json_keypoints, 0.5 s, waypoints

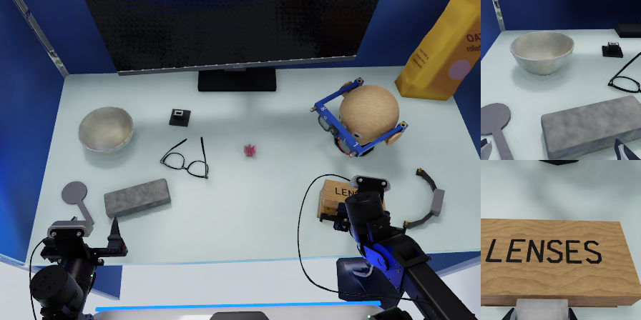R 258 -275 96, 59 -14 -79, -23 -97 0, 36. L 239 308 121, 96 -1 -26, 0 -100 0, 88. Camera -4 -5 864, 46 -1 -89, -2 -100 0
{"right": {"points": [186.7, -257.6, 190.8, 264.5, -247.2, 95.7, 251.7, -301.8, 95.8]}, "left": {"points": [123.3, 308.4, 152.4, 238.8, 254.0, 121.0, 239.2, 361.6, 120.6]}}

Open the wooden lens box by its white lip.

{"right": {"points": [254.5, -273.0, 242.1, 311.6, -258.7, 134.2, 300.0, -310.8, 134.4]}}
